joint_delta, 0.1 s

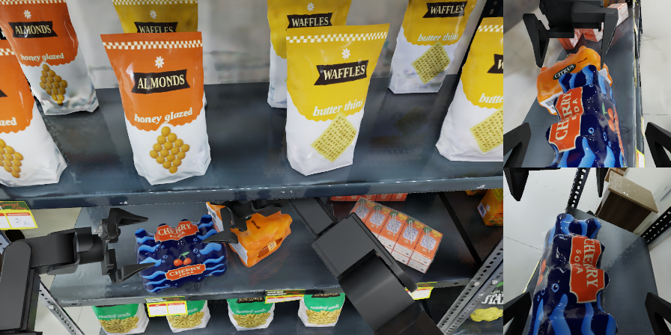R joints -59 -1 38 -50 0 69 3, 533 135 202, 1 89 -45, 92 17 35, 100. L joints 30 -39 -2 79 21 -82 -10, 465 256 216, 37 -86 -36, -90 -23 -37, 99. Camera -14 29 869, 73 -1 -68, -4 -100 -2

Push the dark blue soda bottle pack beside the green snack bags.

R494502550568515492435501 L469454450521547527488501
